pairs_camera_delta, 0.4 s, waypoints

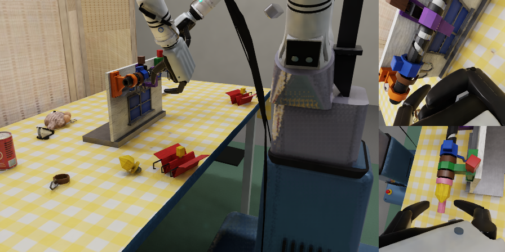R -39 -264 1155, 8 96 -26, -95 15 29, 38, tips -7 70 134, -6 130 141, -14 89 85, -32 88 81, -51 93 79. L -81 -109 906, -65 61 46, 76 51 40, 32, tips 14 69 134, 15 123 141, 20 86 84, 37 87 77, 55 94 72. Camera 391, 0 -93 -35

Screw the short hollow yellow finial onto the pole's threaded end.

R: position x=+0 y=+0 z=+0 rotation rx=+0.0 ry=+0.0 rz=+0.0 grip=+4 thumb thumb_x=+0 thumb_y=+0 thumb_z=+0 index index_x=+0 index_y=-1 index_z=+0 middle middle_x=+0 middle_y=+0 middle_z=+0 little little_x=+0 little_y=+0 little_z=+0 | L: position x=-16 y=-29 z=+16 rotation rx=-7.9 ry=+4.5 rz=+26.1 grip=+6 thumb thumb_x=+0 thumb_y=+1 thumb_z=+0 index index_x=+0 index_y=-1 index_z=+0 little little_x=+0 little_y=+0 little_z=+0
